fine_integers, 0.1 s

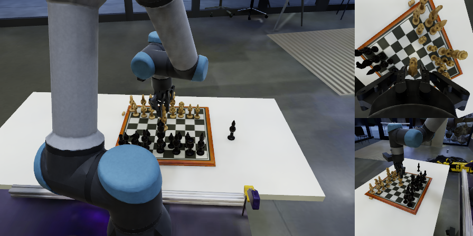R 500 -24 103, 0 0 -100, 84 -54 0, 38. Camera -351 -99 685, 81 2 -59, 2 -100 -1
49982,-2401,10275,27534,15127,46,3832

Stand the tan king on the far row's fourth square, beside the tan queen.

49866,-2326,10013,27559,15146,1,3822
